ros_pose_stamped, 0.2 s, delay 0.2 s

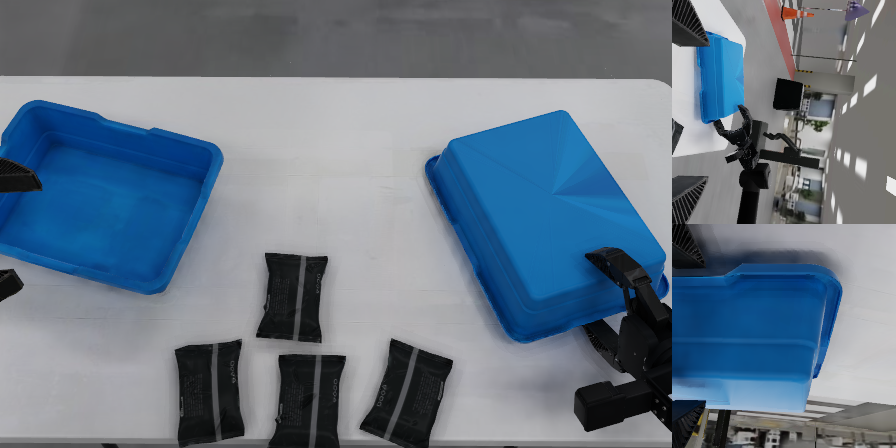R 477 -329 57, 80 33 -50, 46 19 87, 107. L 391 260 315, 15 -99 -4, -98 -16 13, 107. Camera 129 -21 845, 46 2 -89, 5 -100 0
right_pose: {position: {x: 0.4771, y: -0.3285, z: 0.0575}, orientation: {x: 0.483, y: 0.718, z: 0.417, w: 0.280}}
right_gripper: {position: 0.1066}
left_pose: {position: {x: 0.3910, y: 0.2598, z: 0.3152}, orientation: {x: 0.576, y: -0.433, z: 0.496, w: 0.485}}
left_gripper: {position: 0.1066}

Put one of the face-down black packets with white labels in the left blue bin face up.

right_pose: {position: {x: 0.4388, y: -0.3331, z: 0.0716}, orientation: {x: 0.524, y: 0.720, z: 0.381, w: 0.248}}
right_gripper: {position: 0.1061}
left_pose: {position: {x: 0.3966, y: 0.2591, z: 0.2998}, orientation: {x: 0.633, y: -0.371, z: 0.457, w: 0.503}}
left_gripper: {position: 0.1065}
